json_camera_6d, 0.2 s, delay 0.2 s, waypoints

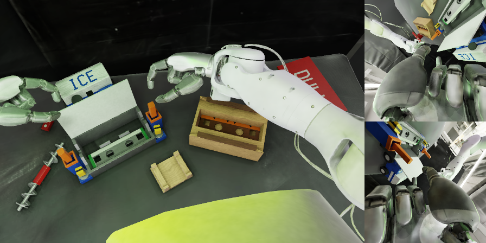R -64 -72 716, -69 62 37, 47 78 -41, 32, tips -49 -73 199, -45 -114 199, -25 -78 96, -5 -80 91, 14 -87 81. L -273 -30 622, 71 26 66, -23 -80 55, 31, tips -48 74 196, -46 114 196, -26 76 99, -5 79 94, 13 84 83. Camera 784, 0 -44 -90
{"right": {"position": [-0.064, -0.072, 0.716], "rotation": [0.543, 0.109, 0.833, 0.472, 0.781, -0.410], "gripper": 0.032, "thumb": [-0.049, -0.073, 0.199], "index": [-0.045, -0.114, 0.199], "middle": [-0.025, -0.078, 0.096], "ring": [-0.005, -0.080, 0.091], "little": [0.014, -0.087, 0.081]}, "left": {"position": [-0.273, -0.030, 0.622], "rotation": [-0.672, 0.537, 0.509, -0.225, -0.804, 0.550], "gripper": 0.031, "thumb": [-0.048, 0.074, 0.196], "index": [-0.046, 0.114, 0.196], "middle": [-0.026, 0.076, 0.099], "ring": [-0.005, 0.079, 0.094], "little": [0.013, 0.084, 0.083]}}

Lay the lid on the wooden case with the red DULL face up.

{"right": {"position": [-0.064, -0.072, 0.716], "rotation": [0.548, 0.102, 0.830, 0.475, 0.779, -0.409], "gripper": 0.034, "thumb": [-0.048, -0.074, 0.199], "index": [-0.045, -0.113, 0.199], "middle": [-0.025, -0.078, 0.096], "ring": [-0.005, -0.080, 0.091], "little": [0.014, -0.087, 0.081]}, "left": {"position": [-0.268, -0.047, 0.616], "rotation": [-0.704, 0.503, 0.501, -0.155, -0.798, 0.583], "gripper": 0.034, "thumb": [-0.047, 0.076, 0.196], "index": [-0.046, 0.113, 0.196], "middle": [-0.026, 0.076, 0.099], "ring": [-0.005, 0.079, 0.094], "little": [0.013, 0.084, 0.083]}}
